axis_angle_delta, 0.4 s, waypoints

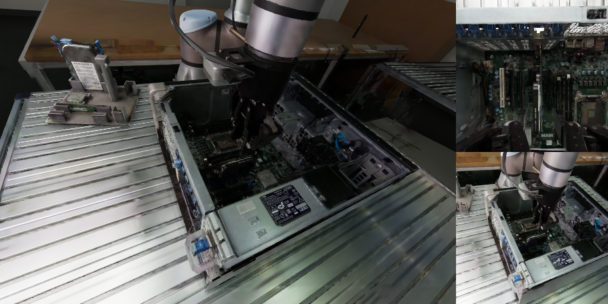R 456 -63 161, -1 -2 -100, -100 1 1, 37. Camera 662 -234 415, -55 39 -74, 42 89 15

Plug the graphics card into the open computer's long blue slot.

position: 0.0 0.2 2.0; rotation: -0.44 -0.90 0.05 0.2; gripper: 3.6
